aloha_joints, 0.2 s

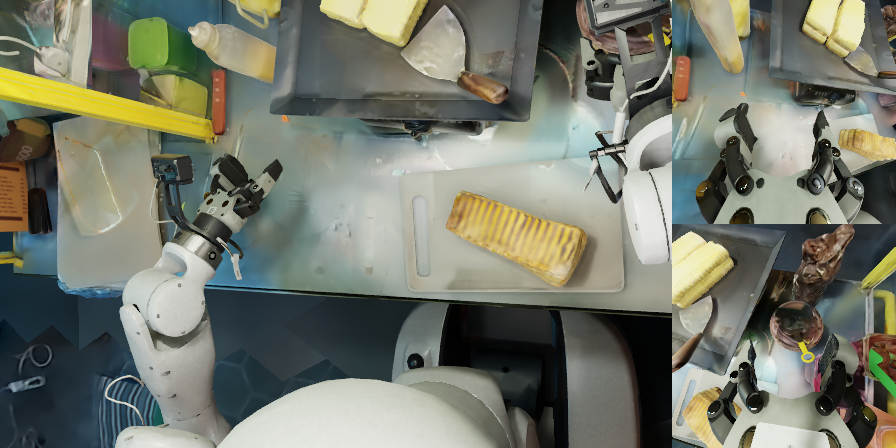R joints -64 -57 82 -124 -58 15 76, 504 -238 224, 80 16 -58, 20 -98 0, 94. L joints 104 -63 -108 -141 40 13 -60, 386 266 194, 80 -25 -55, -10 -95 29, 81. Camera 304 -200 865, -1 44 -90, -1 -90 -44
[1.822, -1.099, -1.877, -2.468, 0.697, 0.228, -1.054, 0.68, -1.120, -0.994, 1.436, -2.164, -1.016, 0.262, 1.333, 0.78]

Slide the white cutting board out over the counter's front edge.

[1.982, -1.204, -1.978, -2.457, 0.610, 0.111, -0.967, 0.58, -1.206, -0.920, 1.448, -2.233, -0.983, 0.273, 1.300, 0.72]
